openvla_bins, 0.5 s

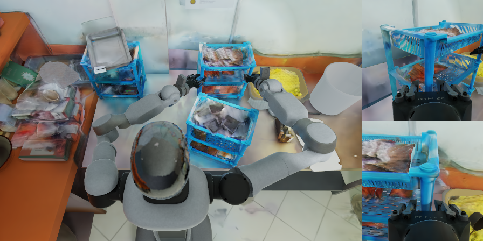R 396 -275 1292, -8 -43 90, 100 -8 5, 39. L 131 -264 1290, 63 -46 62, 75 57 -34, 39. Camera 1193, 0 -51 -86

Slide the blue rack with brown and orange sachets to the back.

131 143 98 128 128 128 99 106 144 107 128 128 128 100
